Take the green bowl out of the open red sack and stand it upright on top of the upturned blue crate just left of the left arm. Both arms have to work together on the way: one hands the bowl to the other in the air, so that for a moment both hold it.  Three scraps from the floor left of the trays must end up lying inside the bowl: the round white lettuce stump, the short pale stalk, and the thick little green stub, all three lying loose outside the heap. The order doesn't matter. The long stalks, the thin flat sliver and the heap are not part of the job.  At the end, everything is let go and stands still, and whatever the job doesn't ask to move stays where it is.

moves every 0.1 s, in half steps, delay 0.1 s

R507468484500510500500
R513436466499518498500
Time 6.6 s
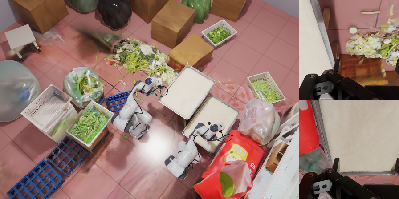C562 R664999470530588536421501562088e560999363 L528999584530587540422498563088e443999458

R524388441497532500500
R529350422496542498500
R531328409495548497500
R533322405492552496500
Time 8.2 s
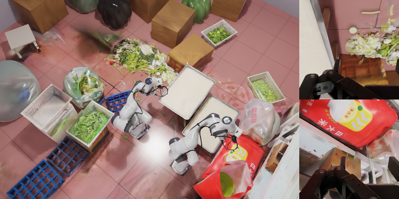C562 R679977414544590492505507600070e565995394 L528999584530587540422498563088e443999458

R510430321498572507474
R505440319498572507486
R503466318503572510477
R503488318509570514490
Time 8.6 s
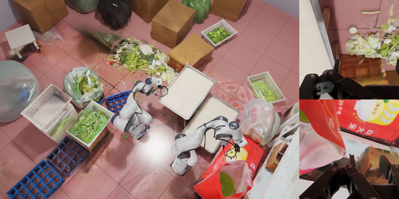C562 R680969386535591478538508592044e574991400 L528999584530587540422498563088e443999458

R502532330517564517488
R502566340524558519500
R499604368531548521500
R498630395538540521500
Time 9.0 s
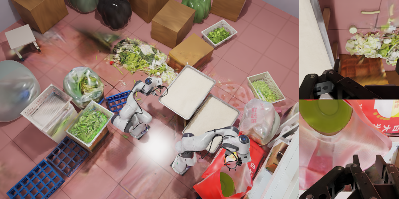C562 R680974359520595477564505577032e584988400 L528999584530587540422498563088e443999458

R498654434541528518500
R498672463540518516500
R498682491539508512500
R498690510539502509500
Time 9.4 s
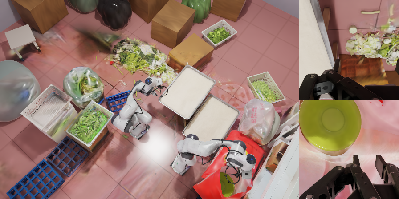C562 R679996346506600493574501567032e587988398 L528999584530587540422498563088e443999458

R494692524539500506500
R489690530538498505500
R487662531535498502500
R489636530531496500500
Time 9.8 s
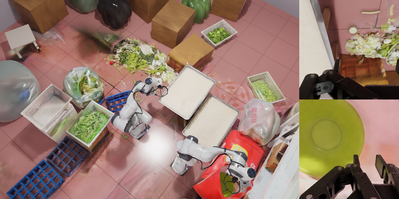C562 R680999345497599510576496565032e584989396 L528999584530587540422498563088e443999458

R490582526520496496500
R495538522513494494500
R499506521508496491500
R501492520507496489500
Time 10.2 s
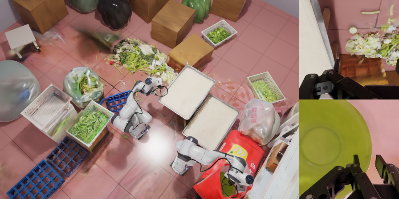C562 R678999346493598518576493565032e583989395 L528999584530587540422498563088e443999458

R500490518507496489500
R501490517505496491500
R500494516504496492500
R499498511503498495500
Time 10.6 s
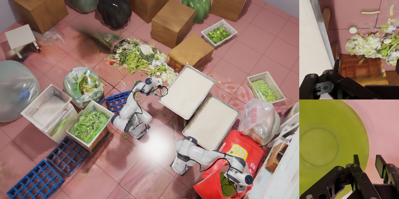C562 R678999347496598520575490565032e581990394 L528999584530587540422498563088e443999458

R499502508
R501502504
hold
R504502499
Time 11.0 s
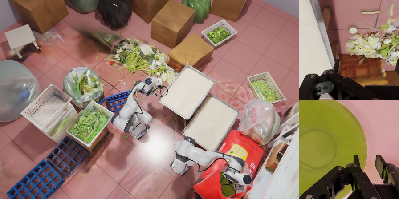C562 R678999348498598521574487566032e579990394 L528999584530587540422498563088e443999458

R503500497
R502500496
R502500496
R502500496
R502500496
R502500496
R502500496
R502500496
R502500496
R502500496
R502500496
R502498496
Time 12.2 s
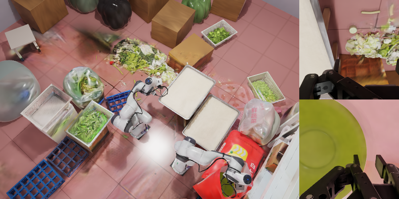C562 R678999349498598521574487566032e579990394 L528999584530587540422498563088e443999458

R502496496
R500496497
hold
hold
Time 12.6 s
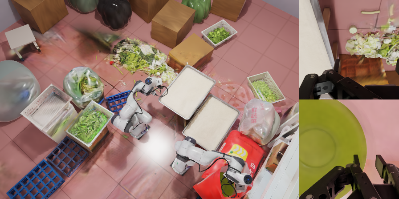C562 R679999348497598521575488565032e580990394 L528999584530587540422498563088e443999458

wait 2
R493516504497500503500
R489532506495500507500
R489544509495500507500
R489554509494498505500
R492556506493498504500
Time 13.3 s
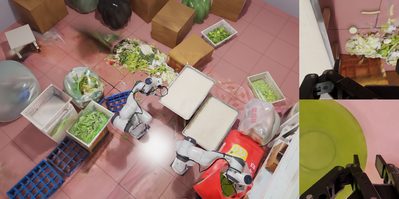C562 R678999349496598522575489565032e580990394 L528999584530587540422498563088e443999458

R491556505491498502500
R488542502490498500500
R487528500492498499500
R487514497492498499500
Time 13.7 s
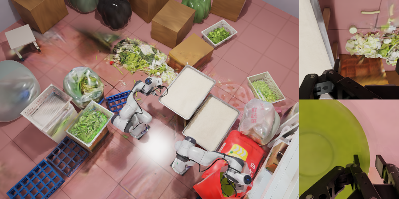C562 R679999350494597522575489565032e580990394 L528999584530587540422498563088e443999458

R486508496492498499500
R487506497492498499468
R487508497492498499468
R489506499493498498470
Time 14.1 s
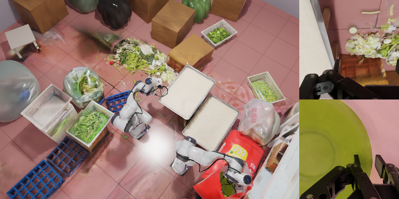C562 R679999350494598521575491565025e579990395 L528999584530587540422498563088e443999458

R490506503495498497480
R493510504497498497481
R494510502499498498481
R496510501501500502482
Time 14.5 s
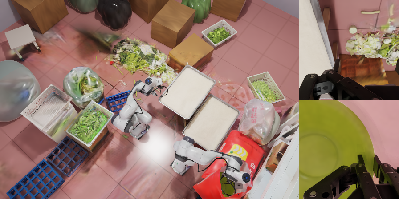C562 R678999350495598518575492566019e576991395 L528999584530587540422498563088e443999458

R497510500
R499510498
R499510498
R499510498
R499510498
R499510498
R499510498
R495490488499496506490
R489470478498492507490
R490436472493490514490
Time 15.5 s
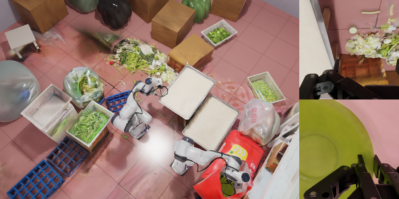C562 R677999350496598517575492566018e575991395 L528999584530587540422498563088e443999458

R491406471488490517490
R502378477485492523490
R514362486482496528484
R524372491482498528484
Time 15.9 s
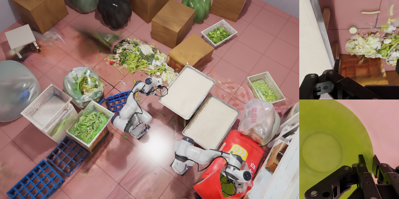C562 R674999347492599512574498567015e577991395 L528999584530587540422498563088e443999458

R528388493483500530485
R525424492486502524490
R519454492493502519490
R516474494496500514490
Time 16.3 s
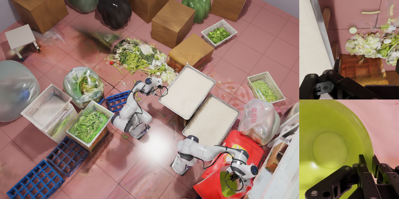C562 R675999347483599504574509567014e587988396 L528999584530587540422498563088e443999458

R510484497499500511490
R507484496500498510490
R506484498501498507490
R510486497499498506490
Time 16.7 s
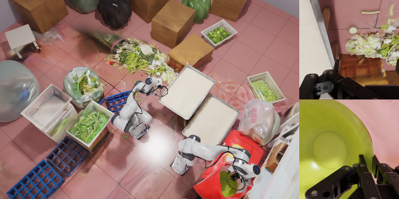C562 R675999347480598504574512566014e590988397 L528999584530587540422498563088e443999458

R513488497
R512490498
R509494498
R502496499
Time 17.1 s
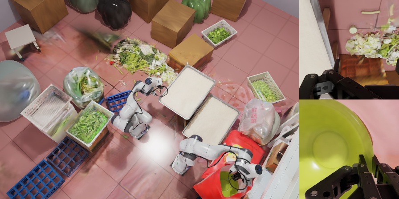C562 R677999346478597503573515566014e594987397 L528999584530587540422498563088e443999458

hold
R497500503
R497502503
R497502505
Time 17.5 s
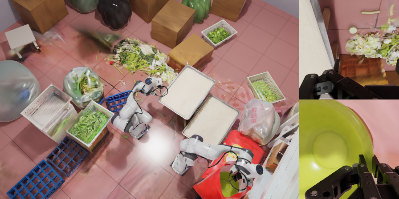C562 R677999346478597503573515567014e595987397 L528999584530587540422498563088e443999458

R497502505
R498502507
R498502507
R498502507
R498502507
R498502507
R499504506
R499504506
R501504504
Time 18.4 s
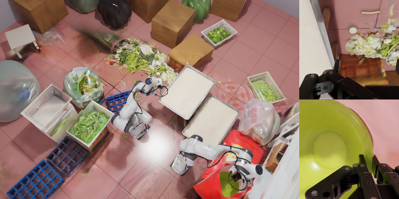C562 R677999346478598503573514567014e594987397 L528999584530587540422498563088e443999458

R503502503
R504500502
R506500501
R504500499
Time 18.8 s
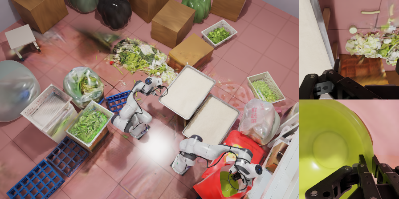C562 R676999346478597503572514567014e594987397 L528999584530587540422498563088e443999458

R504500499
R504500499
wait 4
R509466505483498496490 L503484495500498500500
R517432512470496491490 L505468488498496501500
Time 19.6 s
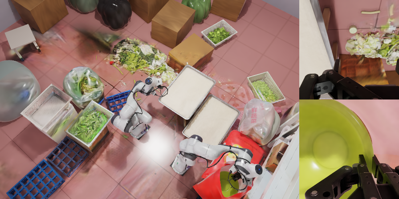C562 R677999347479598503573514567014e593987397 L528999584530587540422498563088e443999458

R524386519449492485490 L511442478496492501500
R524352522433488482490 L514420467494488502500
R523330525425484485490 L519402461493484501500
R523320528424480490490 L524394457493484501500
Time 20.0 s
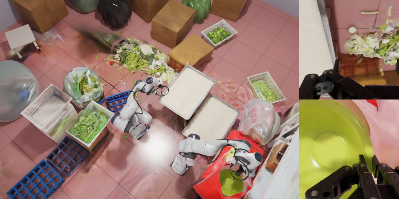C562 R682999351487597481572523566014e591987399 L529999581528587540420498560088e444999457

R517320536429476499490 L529392453492482499500
R510322546434476508490 L531396453490482500500
R490344576449474514490 L539402450486482499500
R475364599462472516490 L546410449484482500500
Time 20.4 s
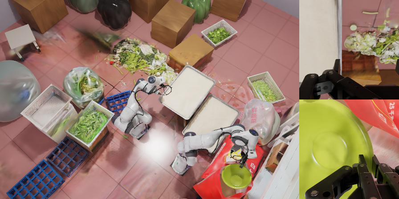C562 R683980360497585448566541563014e589987403 L531999574525588540416499554088e446999457

R463392622476474515490 L555418447482482497500
R455410634483474514490 L562426443482482497500
R453442643493478514490 L568436438479482494495
R453468650500480513490 L572444433479482494495
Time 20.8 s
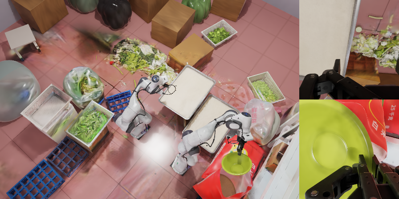C562 R676965381504579439555549567014e590987407 L538999564524590536412504547088e449999458

R460502653509486511490 L575456430478482492492
R467530655516490507490 L578464428477484491500
R472554661524494506490 L579472426475484489494
R469564661526496507490 L579478426477484488500
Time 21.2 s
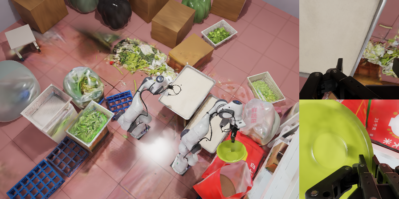C562 R668965406508582444548546575014e590987410 L548999553525592530409512540081e453999459

R467568660525500508490 L581480425477484488495
R465570659525502508490 L580482424477486488500
R467574657523508509490 L580482424478486489495
R468578656522514511490 L580482424478486489500
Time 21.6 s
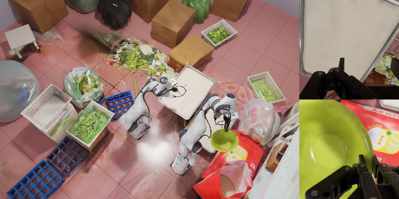C562 R661975432509590457547534582014e589987411 L560999542530593523408522532075e456999460

R473580655520520512490 L581482422477486488494
R478580658520524512490 L581482422477486488500
R481582659521530513490 L581482422477486488494
R484584659520536515490 L581482422477486488500
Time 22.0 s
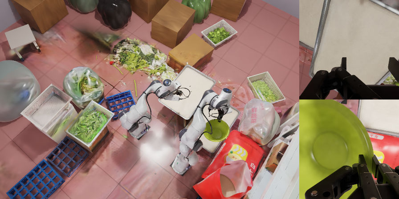C562 R653986458503595469554524581014e590987414 L571999529535592516408531523069e458999460

R485584658520540517490 L582480424477486488495
R485584658520542517490 L585480427477486488500
R485584658520544517490 L582480432480486488495
R484584656520544517490 L578480438481486487500
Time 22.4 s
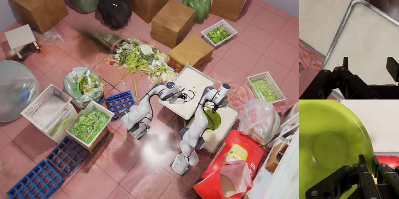C562 R647998484492598482568518571014e593987417 L581999517539592509408538514064e461999460

R483584655518544516490 L567482449484488490500
R481584656518542516490 L556482458485490492500
R486574634517536514490 L541484474489494493500
R491564614514532514490 L528486487492496494500
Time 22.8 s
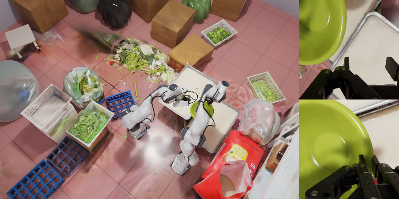C562 R642999509484599497582515555014e596987420 L589999509542590505410542507062e463999461

R502540568509520511490 L519488495493498495500
R511522532504510507490 L516488497495498497500
R516508510502504506490 L514490498495498497500
R517502504 L514490498
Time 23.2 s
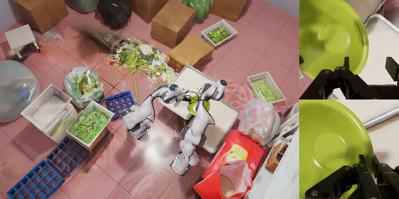C562 R639999520481598503587516547014e597987421 L591999508543590505410543506062e464999461

R518500503 L512490498
R517502502 L509494498
R517502502 L506496498
R514502501 L503498497
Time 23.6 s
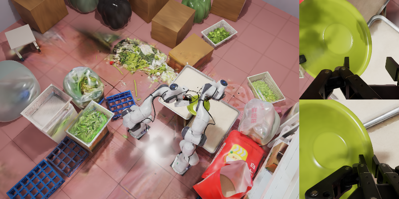C562 R640999520480598504587516546014e597987421 L592999508545589503411544504062e464999461

R510500502
R504498502
R501494502
R500494500
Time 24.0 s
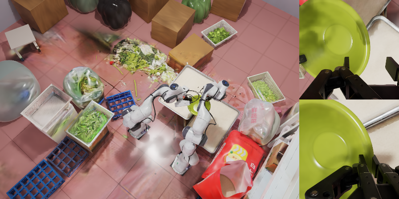C562 R641999520478598504587518545014e599987421 L592999508545589503411545504062e465999462

R499494498
hold
hold
R497502497
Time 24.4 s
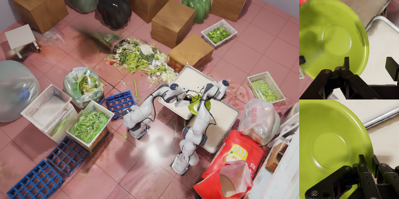C562 R641999521479598505587517546014e599987422 L593999508545589503411544504062e465999462

R497502497
R497502497
hold
hold
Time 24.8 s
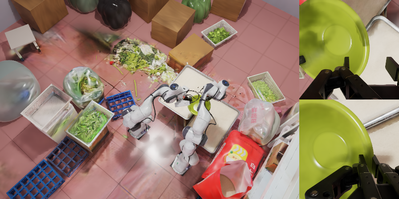C562 R641999520479598504587517547014e599987422 L593999508545589503411544504062e465999462

hold
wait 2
L508522504503500500488
L519544505506500498488
L528562505505500496485
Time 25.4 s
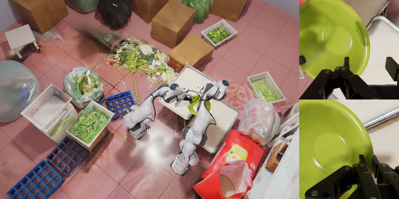C562 R641999520478598504587517547014e599987422 L593999508544590503410544504056e465999462

L532572507505500496500
L528572508
L525568508
L515546508
